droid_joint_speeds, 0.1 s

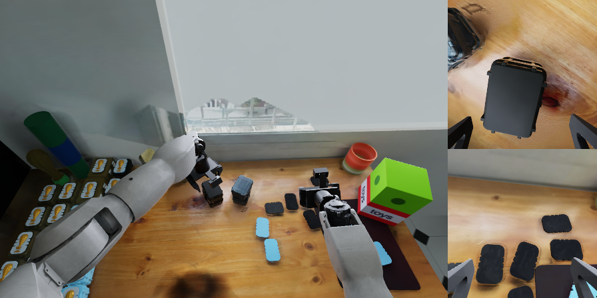R joints 7 -8 1 98 1 -40 0, 588 -275 169, 79 -7 -61, 2 -99 14, 89. L joints 45 25 -60 -59 -31 -28 76, 637 127 131, -14 -18 -97, -59 80 -6, 89. Torso joints -100. Base. Camera 161 59 901, 65 0 -76, 0 -100 -1

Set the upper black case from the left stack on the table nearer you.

[0.00, 0.00, 0.00, 0.00, 0.00, 0.00, 0.00, 0.00, 0.08, -0.10, -0.07, 0.15, 0.00, -0.31, 0.07, 0.01, 0.000, 0.000, 0.000, 0.00]
